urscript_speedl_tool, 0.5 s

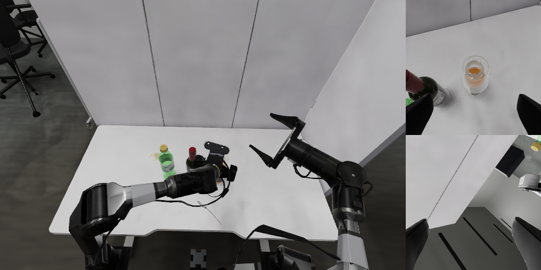R 179 432 377, -75 2 67, -55 55 -63, 99. L 62 644 403, 23 72 66, 94 1 -33, 98. Camera 898, 1 76 65, 100 -1 0

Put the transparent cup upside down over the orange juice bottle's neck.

speedl(in_tool([0.000, 0.000, 0.000, 0.00, 0.00, 0.00]), a=5) # right
rq_move(0) # right
speedl(in_tool([0.003, 0.002, -0.001, 0.00, 0.00, 0.00]), a=5) # left
rq_move(0) # left
